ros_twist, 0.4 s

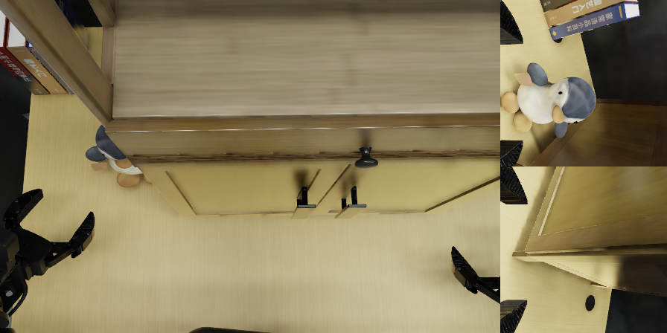R 262 -431 194, 75 32 -58, 37 -93 -3, 105. L 340 353 201, 80 -36 -47, -41 -91 1, 105. Camera 164 4 1199, 23 0 -97, -1 -100 0

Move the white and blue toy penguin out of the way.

right_twist: {linear: {x: 0.000, y: 0.000, z: 0.000}, angular: {x: 0.00, y: 0.00, z: 0.00}}
right_gripper: {position: 0.105}
left_twist: {linear: {x: 0.062, y: -0.060, z: 0.005}, angular: {x: 0.00, y: -0.07, z: -0.01}}
left_gripper: {position: 0.105}
